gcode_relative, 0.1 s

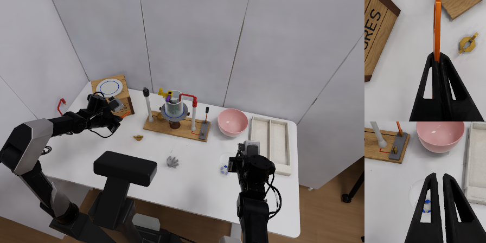R 273 -303 279, 90 14 -42, 15 -99 0, 6. L 382 212 163, 66 -24 -71, -53 -82 -22, 4. Camera -138 -195 965, 57 14 -81, 24 -97 0

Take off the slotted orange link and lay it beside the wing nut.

T1 G91 G1 X0.0 Y0.0 Z0.0 A0.0 B0.0 C0.0 S5.4
T2 G91 G1 X6.5 Y1.6 Z-22.9 A-1.3 B3.3 C3.6 S0.0
